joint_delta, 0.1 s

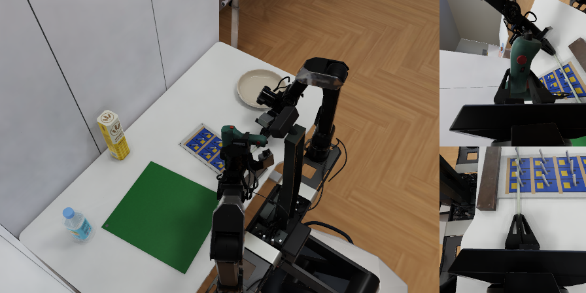R joints 10 94 -22 -3 51 -65, 187 -163 20, 8 81 -58, 99 -10 -1, 6. L joints -61 87 -43 -31 -13 79, 171 -38 210, 26 -94 -24, -32 15 -94, 34. Camera -158 613 1237, 31 -46 -83, -83 -56 0

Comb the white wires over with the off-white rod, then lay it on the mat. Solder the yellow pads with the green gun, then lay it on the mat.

R485528463525507483494 L499514538447501502466
